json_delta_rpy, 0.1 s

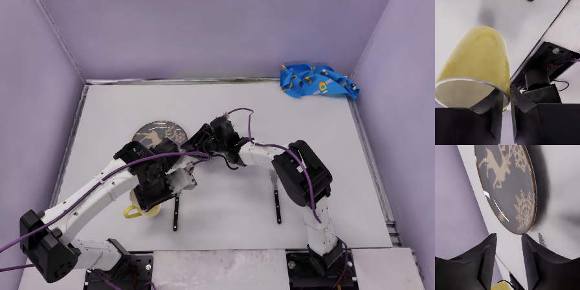R 380 108 72, 44 72 -54, -25 -48 -84, 33. L 140 204 158, -2 -1 -100, -90 -43 2, 7. Camera -160 3 980, 52 0 -85, -1 -100 -1

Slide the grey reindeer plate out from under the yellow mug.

{"right": {"position": {"x": -0.4, "y": -0.1, "z": -6.9}, "rotation": {"roll": -0.2, "pitch": 0.3, "yaw": 0.1}, "grip": 0.37}, "left": {"grip": 0.00}}
